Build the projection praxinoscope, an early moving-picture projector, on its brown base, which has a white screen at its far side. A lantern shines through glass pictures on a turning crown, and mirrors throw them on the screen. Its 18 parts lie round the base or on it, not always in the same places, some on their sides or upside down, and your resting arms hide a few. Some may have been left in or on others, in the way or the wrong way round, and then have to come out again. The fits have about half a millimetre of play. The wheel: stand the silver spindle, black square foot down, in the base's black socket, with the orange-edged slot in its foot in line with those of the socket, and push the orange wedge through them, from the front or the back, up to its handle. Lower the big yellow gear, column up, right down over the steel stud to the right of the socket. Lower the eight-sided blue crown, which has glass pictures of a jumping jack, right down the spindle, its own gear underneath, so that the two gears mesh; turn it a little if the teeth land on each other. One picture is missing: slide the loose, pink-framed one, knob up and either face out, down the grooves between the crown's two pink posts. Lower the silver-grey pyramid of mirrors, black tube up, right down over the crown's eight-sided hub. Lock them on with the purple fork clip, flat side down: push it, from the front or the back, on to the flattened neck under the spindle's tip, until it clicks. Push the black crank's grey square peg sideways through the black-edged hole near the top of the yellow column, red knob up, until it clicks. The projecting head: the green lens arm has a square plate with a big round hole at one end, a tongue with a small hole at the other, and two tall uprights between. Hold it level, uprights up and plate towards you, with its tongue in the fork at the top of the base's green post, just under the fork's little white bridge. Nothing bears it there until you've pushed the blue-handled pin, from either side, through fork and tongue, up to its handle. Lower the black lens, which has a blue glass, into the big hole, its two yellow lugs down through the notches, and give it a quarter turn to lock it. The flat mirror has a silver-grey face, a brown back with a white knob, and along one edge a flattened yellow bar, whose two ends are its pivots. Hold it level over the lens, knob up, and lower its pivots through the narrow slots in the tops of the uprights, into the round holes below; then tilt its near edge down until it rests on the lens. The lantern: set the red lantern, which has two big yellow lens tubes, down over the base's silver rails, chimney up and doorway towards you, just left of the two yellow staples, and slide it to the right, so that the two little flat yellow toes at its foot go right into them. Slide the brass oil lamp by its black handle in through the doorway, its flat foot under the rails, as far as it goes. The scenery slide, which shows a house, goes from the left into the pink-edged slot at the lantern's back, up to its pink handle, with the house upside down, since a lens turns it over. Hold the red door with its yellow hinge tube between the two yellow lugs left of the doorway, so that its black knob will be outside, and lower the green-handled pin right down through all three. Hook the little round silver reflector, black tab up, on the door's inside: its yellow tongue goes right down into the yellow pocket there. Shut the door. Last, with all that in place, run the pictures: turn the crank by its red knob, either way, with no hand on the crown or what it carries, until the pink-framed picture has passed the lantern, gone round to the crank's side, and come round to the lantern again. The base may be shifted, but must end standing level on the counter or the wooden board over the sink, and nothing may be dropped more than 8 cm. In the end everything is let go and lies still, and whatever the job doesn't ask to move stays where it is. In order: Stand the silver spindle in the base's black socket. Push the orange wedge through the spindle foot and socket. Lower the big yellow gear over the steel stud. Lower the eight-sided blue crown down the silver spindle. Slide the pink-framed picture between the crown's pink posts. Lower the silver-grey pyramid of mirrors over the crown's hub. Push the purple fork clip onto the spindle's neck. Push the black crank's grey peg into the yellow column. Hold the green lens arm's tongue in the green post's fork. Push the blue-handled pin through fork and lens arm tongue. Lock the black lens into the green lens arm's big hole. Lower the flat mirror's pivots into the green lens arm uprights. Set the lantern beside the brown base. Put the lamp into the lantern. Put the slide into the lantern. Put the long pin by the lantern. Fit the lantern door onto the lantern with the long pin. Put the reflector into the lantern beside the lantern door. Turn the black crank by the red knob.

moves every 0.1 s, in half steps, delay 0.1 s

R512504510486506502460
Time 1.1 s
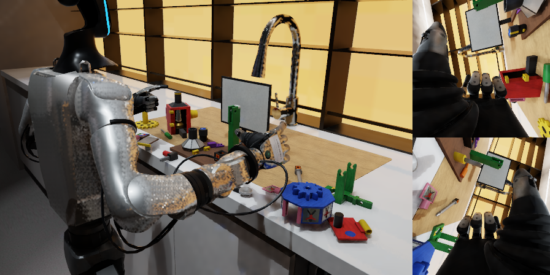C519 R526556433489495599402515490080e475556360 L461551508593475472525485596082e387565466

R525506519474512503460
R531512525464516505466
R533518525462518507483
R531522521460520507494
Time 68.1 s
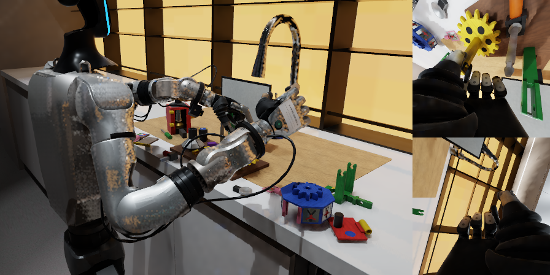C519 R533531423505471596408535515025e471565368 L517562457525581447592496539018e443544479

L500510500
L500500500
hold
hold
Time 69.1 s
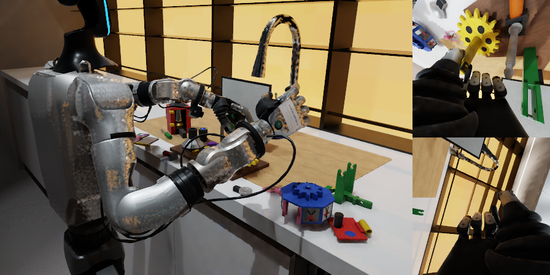C519 R533531423505471596408535515025e471565368 L517563457526581447592495538026e443544479

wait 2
L498498502
L496492504
L494484510
L492476512
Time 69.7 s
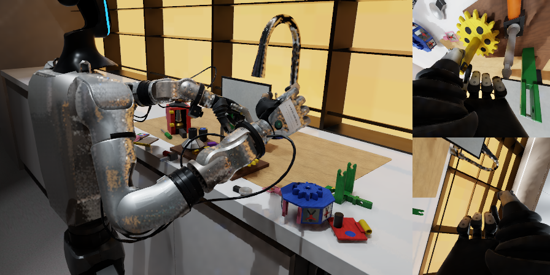C519 R533531423505471596408535515025e471565368 L517563458525581448592496538026e443544479

L491466516
L489462516
L492472512
L496486502
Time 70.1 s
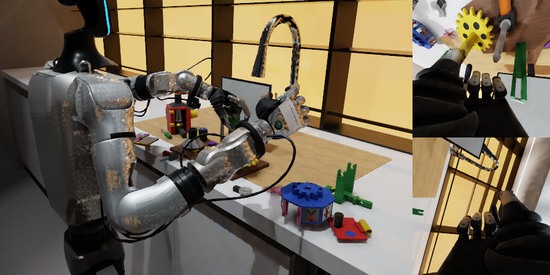C519 R533531423505471596408535515025e471565368 L515558461525582448592496539026e441541481

L500494498
L500494500
L500494500
L500494500
L502496500
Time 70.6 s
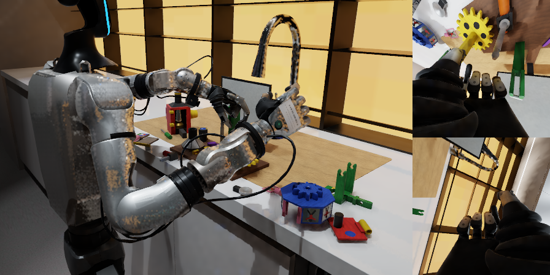C519 R533531423505471596408535515025e471565368 L515557461525581448592496538026e441541482

hold
hold
hold
hold
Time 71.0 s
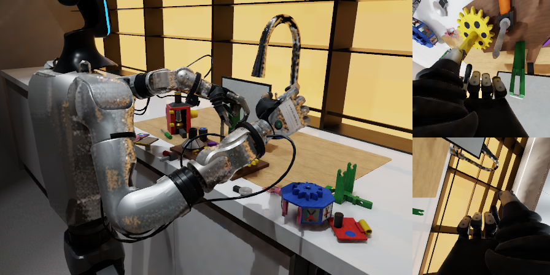C519 R533531423505471596408535515025e471565368 L515557461525581447592496538026e441541482

R506508494486496496530
R510518486472492493530
R515524477462492491514
R515524475460492491500
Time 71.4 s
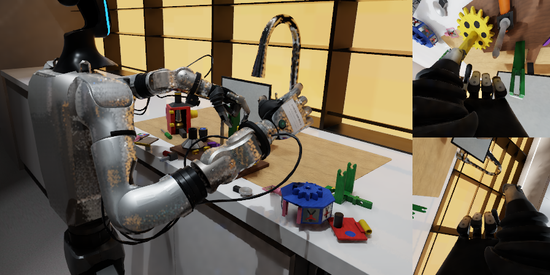C519 R534533422501482598408538508051e472563366 L515557461525581447592496538026e441541482

R515522475460492489500
R517524473460494491500
R517524473458494491500
R517524473458494493500
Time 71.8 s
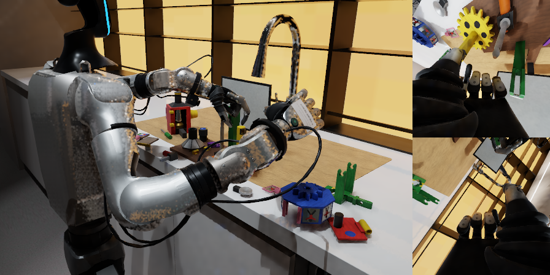C519 R536539418494510599410543490052e476556361 L515557461525581447592496538026e441541482

R517522473458496493500
R519522471458498493500
R519522471458498493500
R519522471458498495500
